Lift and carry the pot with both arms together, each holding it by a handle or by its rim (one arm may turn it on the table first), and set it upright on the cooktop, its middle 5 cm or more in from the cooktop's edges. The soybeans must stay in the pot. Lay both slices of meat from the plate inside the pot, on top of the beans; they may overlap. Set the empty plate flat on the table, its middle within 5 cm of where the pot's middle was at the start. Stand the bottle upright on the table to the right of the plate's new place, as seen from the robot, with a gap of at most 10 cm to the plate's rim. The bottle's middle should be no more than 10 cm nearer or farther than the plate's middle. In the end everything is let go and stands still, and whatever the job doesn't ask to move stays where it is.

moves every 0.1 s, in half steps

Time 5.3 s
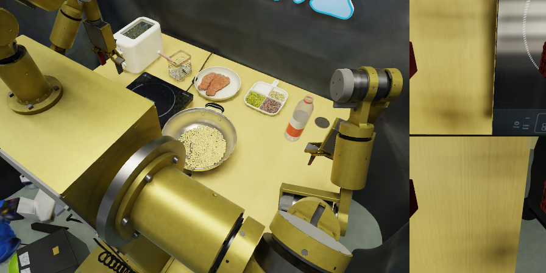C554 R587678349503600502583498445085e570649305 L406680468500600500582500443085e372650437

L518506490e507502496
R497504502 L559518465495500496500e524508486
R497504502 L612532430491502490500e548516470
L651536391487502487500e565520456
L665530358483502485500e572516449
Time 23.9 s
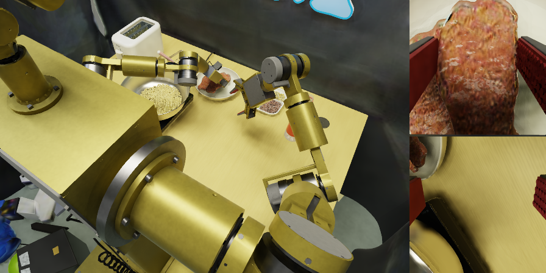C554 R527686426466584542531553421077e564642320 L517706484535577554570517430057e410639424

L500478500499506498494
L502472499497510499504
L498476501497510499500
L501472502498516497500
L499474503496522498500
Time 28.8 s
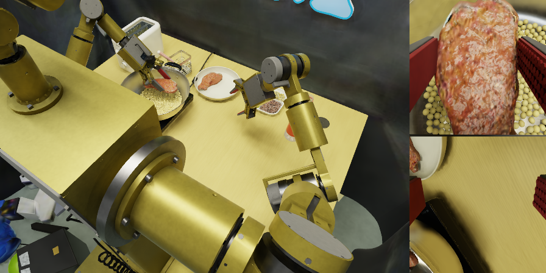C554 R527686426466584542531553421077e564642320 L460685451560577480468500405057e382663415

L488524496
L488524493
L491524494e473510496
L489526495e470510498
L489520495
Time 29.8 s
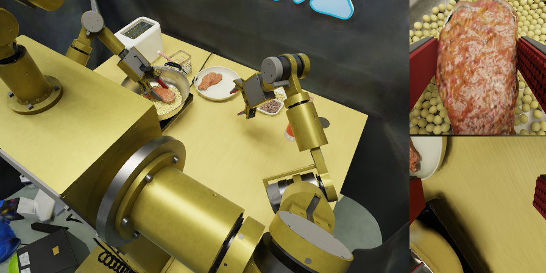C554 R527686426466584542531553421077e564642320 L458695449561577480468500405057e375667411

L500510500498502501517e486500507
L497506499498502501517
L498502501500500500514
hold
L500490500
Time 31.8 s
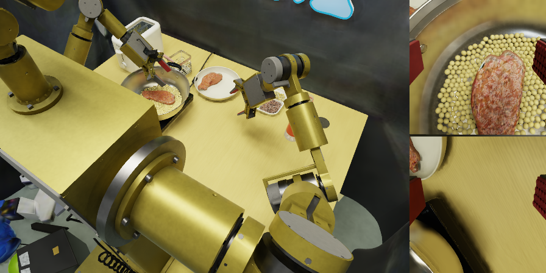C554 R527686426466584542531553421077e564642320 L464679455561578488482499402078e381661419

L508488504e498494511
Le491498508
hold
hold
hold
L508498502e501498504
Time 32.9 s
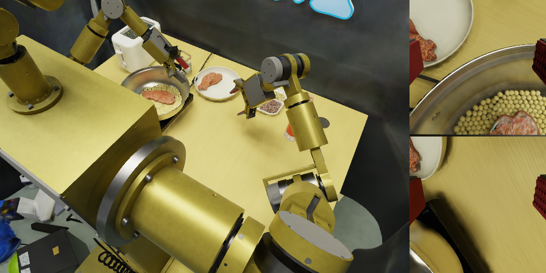C554 R527686426466584542531553421077e564642320 L485679457561579490492494401078e383654429

L597526519496482508500e515448555
L588540530498476508500e514444553
L572550543501474509500e512442550
L555556557501472509500e512438547
L536556572504472507500e510440544
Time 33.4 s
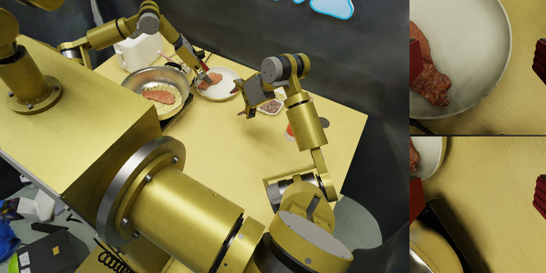C554 R527686426466584542531553421077e564642320 L506691468557582503517492402078e387639442

L520552583506472506500e507444536
L506544588508474504500e507450529
L497530582508478502500e504458524
L494520567506484501500e501468516
L494512541503490501500e501482509
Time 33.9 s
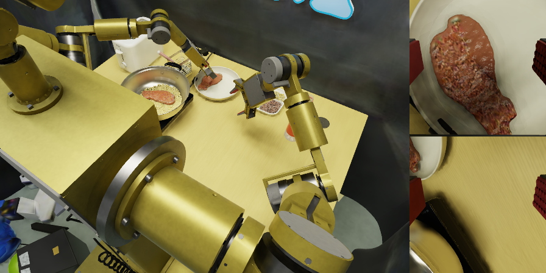C554 R527686426466584542531553421077e564642320 L508700487553583518536497407078e388628449

L496504515e498494504
L497502502
hold
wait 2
L501508502501492502500
L505514504499484503500
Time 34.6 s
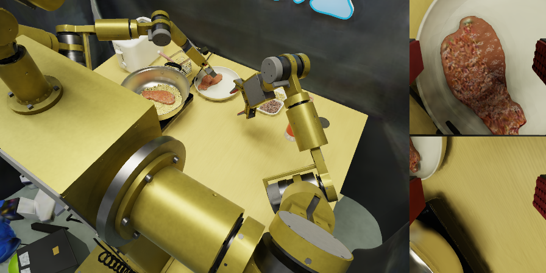C554 R527686426466584542531553421077e564642320 L507700490552583522541498409078e389627449

L507520503499476503500
L507524503499472503500e541540453
L507520500499480503500e538540453
L508522497498482501500
L507524500499482503500
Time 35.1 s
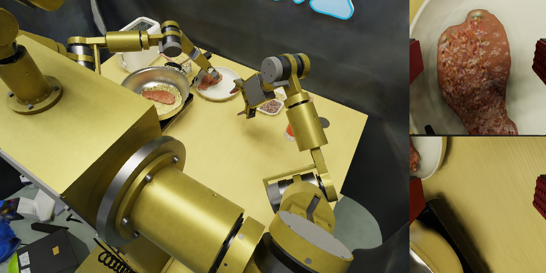C554 R527686426466584542531553421077e564642320 L509707491543584532561499421078e398633440

L504518499499488503500
L503516498
L503520501e506516484
L501520502e506516484
L501520497
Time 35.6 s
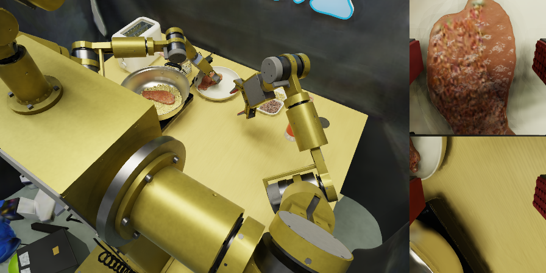C554 R527686426466584542531553421077e564642320 L510711491541585534564499423078e402635436

L499510498500500500494
L500500500500500500494
L500498500500500500494
L500500500500500500488
L500500500500500500488
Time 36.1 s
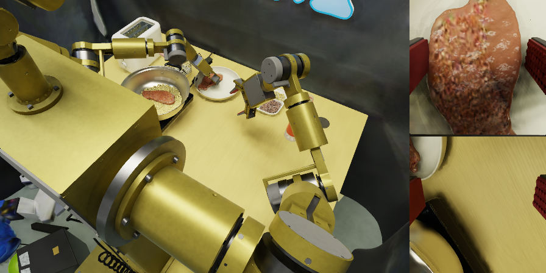C554 R527686426466584542531553421077e564642320 L509713491541585534564499423069e402635436

L500500500500500500488
L500490500500500500488
L500478500500500500494
L500472500500502500494
L500472500500502500494
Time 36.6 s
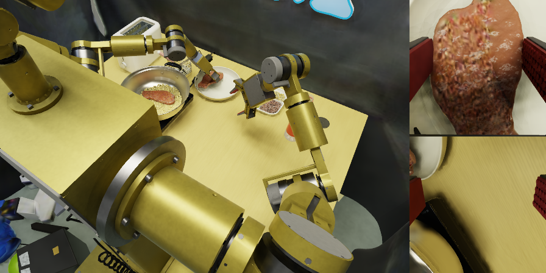C554 R527686426466584542531553421077e564642320 L509709491541585533564499423064e401634437

L500474500500500500504
L499474498502508499500
L498474497502514499500
L495474496500514500500
L496482498500510500500
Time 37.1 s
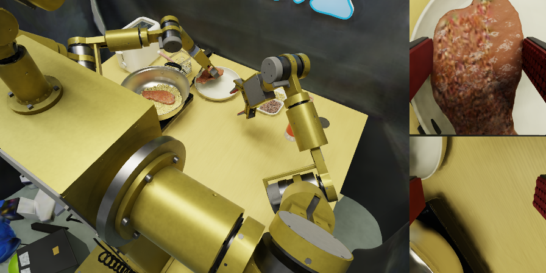C554 R527686426466584542531553421077e564642320 L509702490544585530556500417064e398633440

L496482498500512500500
L494478494500520500500
L494474494499522498500
L494484499500512500500
L496484501500512500500
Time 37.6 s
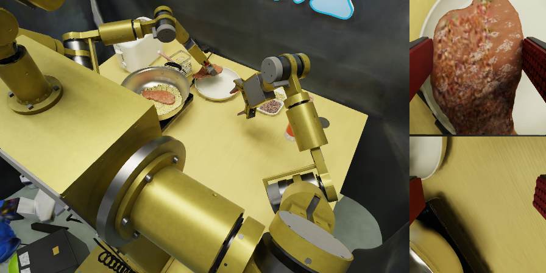C554 R527686426466584542531553421077e564642320 L507697489548585523544499410064e394631443

L494478494500520500500
L492474496500522500500
L496484498500512500500
L496484498500510500500
L496478493500520500500
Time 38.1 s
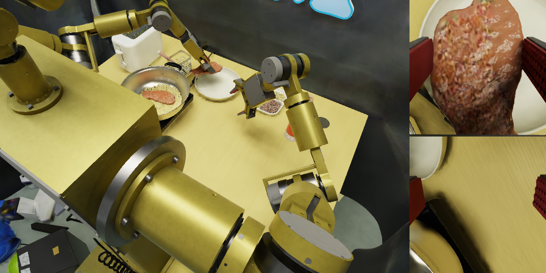C554 R527686426466584542531553421077e564642320 L506691487551585514526500403064e391628447

L495472496500522500500
L496482498499512498500
L496484498500512500500
L494478494500520500500
L495472496500522500500
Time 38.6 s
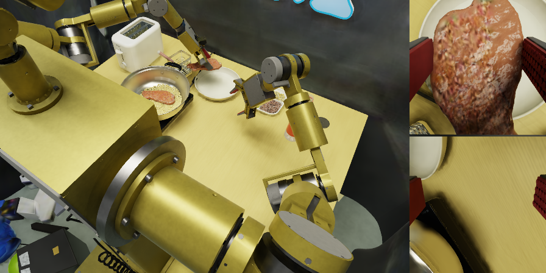C554 R527686426466584542531553421077e564642320 L505685485553585504508500400064e390623450

L494484499500512500500
L496482498499510498500
L494478494500520500500
L495476496500518500500
L499488498500506500500
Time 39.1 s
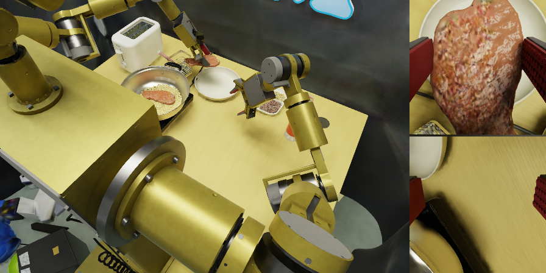C554 R527686426466584542531553421077e564642320 L503681484553585497495500400064e390618452

hold
hold
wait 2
L496496498500504500500e493500504
L483488490502510499500e476498511
L467480479505520497500e450500522
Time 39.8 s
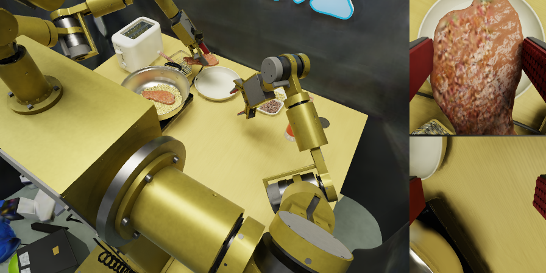C554 R527686426466584542531553421077e564642320 L501678482554584495488501401064e387617453

L447476464507530496500e430498528
L428478443505534497500e414496529
L409486422504540499500e405490528
L395492402504546502500e405484523
L383498391501546504500e406480518
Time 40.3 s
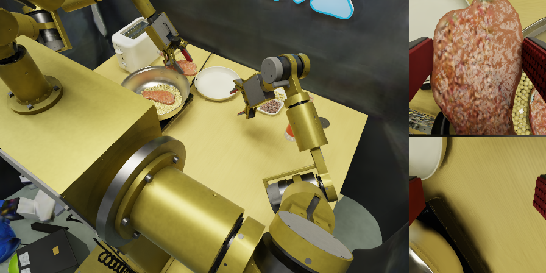C554 R527686426466584542531553421077e564642320 L479673461550584477452505413064e364615460

L380502390496542505500e411478511
L391504400494536506500e424480505
L412504419496528505500e443484502
L444502453498516504500e464490500
L479502483e486496500
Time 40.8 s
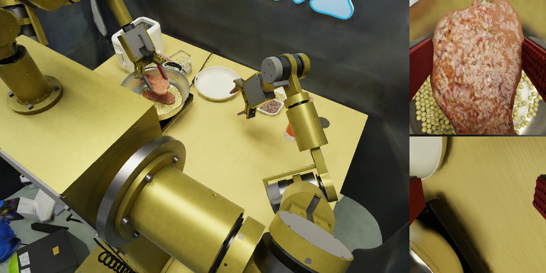C554 R527686426466584542531553421077e564642320 L456674440538585463431500428064e349611461

L496502498
hold
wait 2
L496508498
L493518493
L490524492e492540488
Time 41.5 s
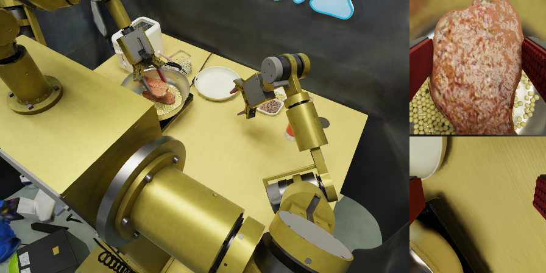C554 R527686426466584542531553421077e564642320 L455677439538585463430500428064e347612461

L490526492e493548486
L492524488
L491522490
L489524491
L491524490e489532488
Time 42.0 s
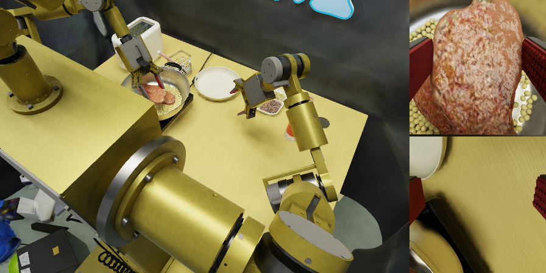C554 R527686426466584542531553421077e564642320 L452683436538585463430500428064e345619459

L491524490e490536485
L493522490
L493524493
L491526494
L490526492
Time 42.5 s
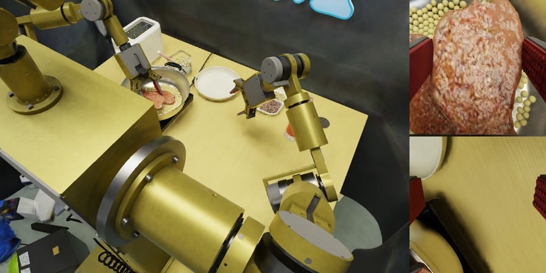C554 R527686426466584542531553421077e564642320 L450689434538585463430500428064e343625456

L494518494
L496520498e495522489
L499526498e497526488
L499520496
L499514498
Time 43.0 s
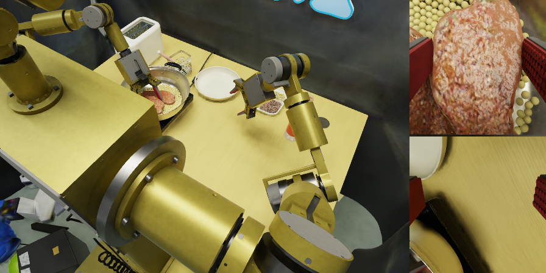C554 R527686426466584542531553421077e564642320 L449694433538585463430500428064e342629454

L500516500
L500510500500500500517
L500504500500500500517
L500502500500500500514
Le499510496
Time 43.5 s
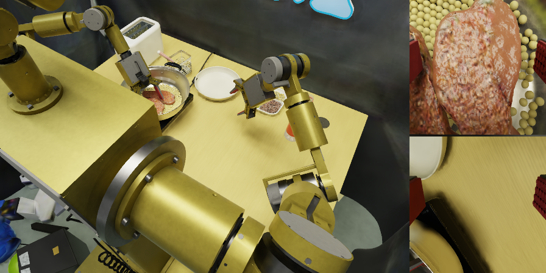C554 R527686426466584542531553421077e564642320 L449696433538585463430500428079e342630454

L500490500e501506497
L502480499
L498474501
L497472502
L498474504
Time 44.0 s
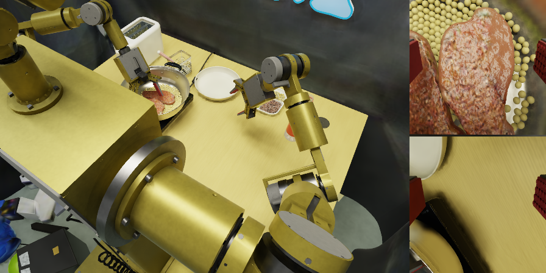C554 R527686426466584542531553421077e564642320 L449691433538584462430499428079e342629454

L498484504
L498482504
L494476506
L494474509
L494476506
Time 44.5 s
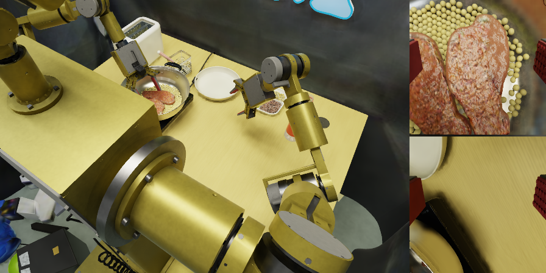C554 R527686426466584542531553421077e564642320 L448685434538584462430499428079e342625456

L494476506
L494474506
L494474506e491476508
L494476506e491476508
L494476509
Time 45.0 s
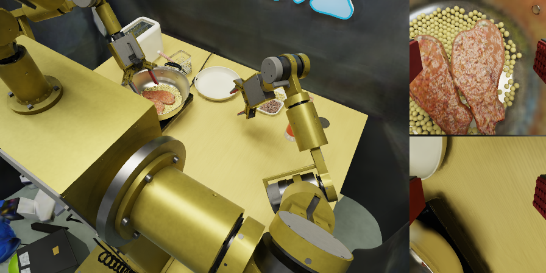C554 R527686426466584542531553421077e564642320 L447679436538584462430500428079e341621457

L494474509
L493474507
L494476506
L494476506
L494474506
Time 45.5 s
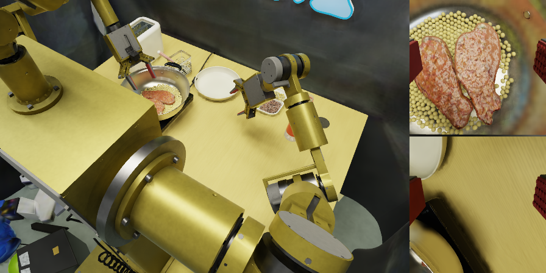C554 R527686426466584542531553421077e564642320 L445671437538584462430499428079e340617459

L493474507e492476506
L496482505e491478504
L498494504
hold
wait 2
R493506512500504500500e494498506
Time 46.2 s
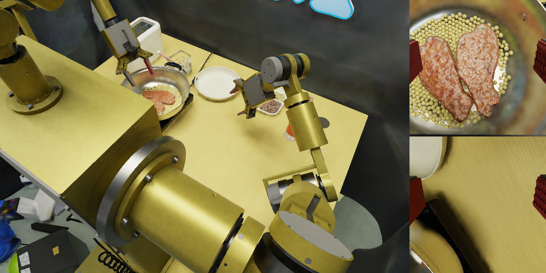C554 R527686426466584543530553421077e564642321 L444668438538585463430500428079e339613459

R479526543497512502500e482490524
R464546575497522502500e467480541
R456556592498528501500e458476548
R458554588499524498500e454472550
R467540573502518496500e459474542
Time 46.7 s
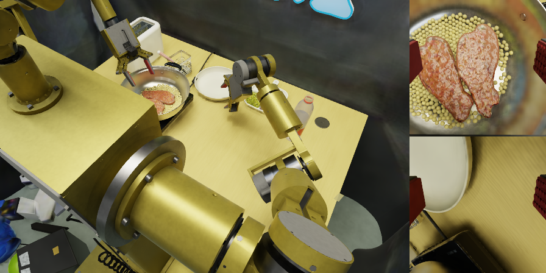C554 R518698447475584548512552416077e555637330 L444668438538585463430500428079e339613459

R481524544502512496500e475484524
R493508514e491494508
hold
hold
hold
hold
